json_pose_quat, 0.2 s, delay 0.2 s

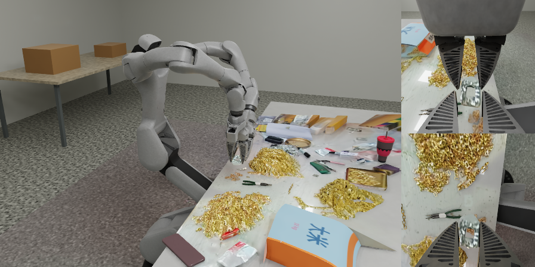R 186 -62 133, 0 18 -98, -100 1 0, 46. L 188 -27 132, 0 -71 -71, -100 1 -1, 55. Base. Camera 556 -1637 849, -31 89 -34, 94 33 0
{"right": {"position": [0.186, -0.062, 0.133], "rotation": [0.063, -0.701, 0.707, 0.065], "gripper": 0.046}, "left": {"position": [0.188, -0.027, 0.132], "rotation": [0.268, 0.650, -0.657, 0.271], "gripper": 0.055}, "base": [0.000, 0.000, 0.000]}

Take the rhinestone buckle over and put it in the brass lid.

{"right": {"rotation": [0.062, -0.701, 0.707, 0.066], "gripper": 0.040}, "left": {"position": [0.187, -0.028, 0.133], "rotation": [0.271, 0.651, -0.656, 0.269], "gripper": 0.037}}
